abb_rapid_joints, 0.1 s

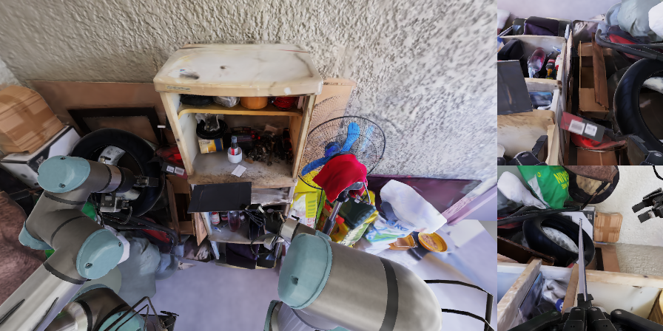R joints 72 -86 154 -218 -15 57, 393 -20 30, 51 85 -13, 0 15 99, 1. L joints 63 -129 118 -113 -75 -22, 399 330 156, 59 0 -81, 1 100 0, 87. Camera -41 -55 705, 70 3 -71, 4 -100 0
T_ROB_R: MoveAbsJ [72.1,-86.4,153.7,-217.9,-15.0,57.3], vmax, fine, tool0;
T_ROB_R: g_MoveTo 1.4;
T_ROB_L: MoveAbsJ [63.3,-128.5,118.5,-113.1,-74.8,-21.9], vmax, fine, tool0;
T_ROB_L: g_MoveTo 87.0;

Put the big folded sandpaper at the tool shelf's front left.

T_ROB_R: MoveAbsJ [76.7,-69.7,142.3,-252.0,-20.3,89.2], vmax, fine, tool0;
T_ROB_R: g_MoveTo 0.1;
T_ROB_L: g_MoveTo 87.6;
